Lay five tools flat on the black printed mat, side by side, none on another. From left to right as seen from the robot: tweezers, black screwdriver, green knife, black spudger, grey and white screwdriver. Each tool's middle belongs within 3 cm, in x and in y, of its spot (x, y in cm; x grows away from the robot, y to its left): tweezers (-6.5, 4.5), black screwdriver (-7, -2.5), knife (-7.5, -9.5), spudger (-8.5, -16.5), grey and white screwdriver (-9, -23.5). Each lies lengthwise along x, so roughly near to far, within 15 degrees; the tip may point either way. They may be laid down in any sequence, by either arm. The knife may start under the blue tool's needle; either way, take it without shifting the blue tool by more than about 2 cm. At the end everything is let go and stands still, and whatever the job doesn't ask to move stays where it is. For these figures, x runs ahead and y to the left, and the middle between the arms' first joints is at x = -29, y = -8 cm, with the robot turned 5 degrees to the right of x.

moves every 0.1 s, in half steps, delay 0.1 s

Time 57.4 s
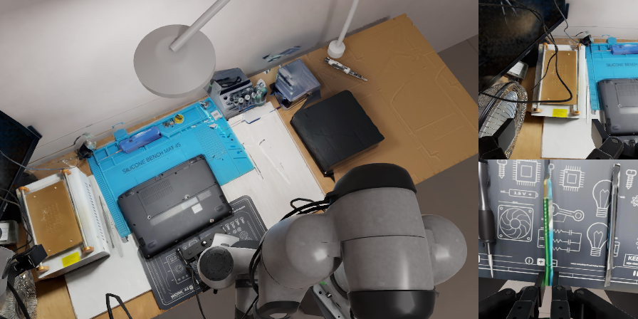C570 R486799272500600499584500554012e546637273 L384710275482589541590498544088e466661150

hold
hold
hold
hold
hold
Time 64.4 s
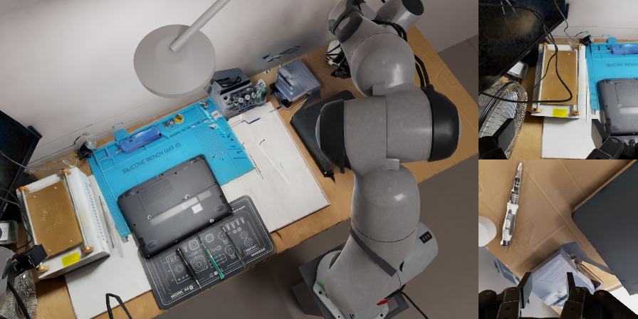C570 R573771429473595512477506403044e557650321 L384710275482589541590498544088e466661150

R549514582496538512500
R551518583496542512500
R542518574496536512500
R537540567497532510500
R531556561497526510500
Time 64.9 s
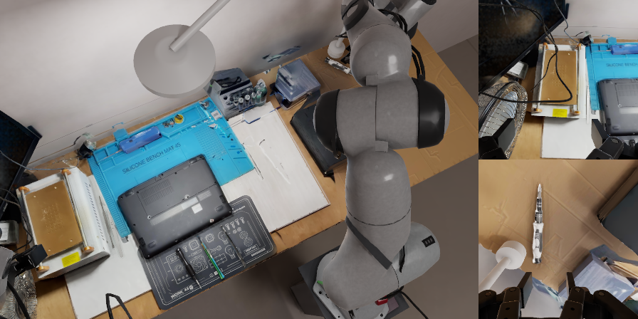C570 R583772441474595516456503410044e557658330 L384710275482589541590498544088e466661150

R521552550499520511500
R512560538500512509500
R503558529502508510500
R498554521502506510500
R498542521503504511500
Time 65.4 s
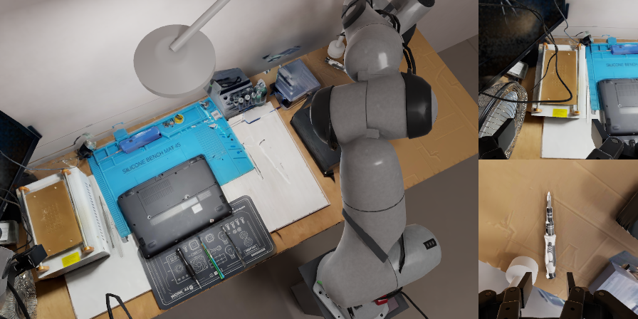C570 R587781446475595516448500415044e557665337 L384710275482589541590498544088e466661150

R499534520504504509500
R501528521507504508500
R500526518507502508500
R500524518507502508500
R502524517508502506500
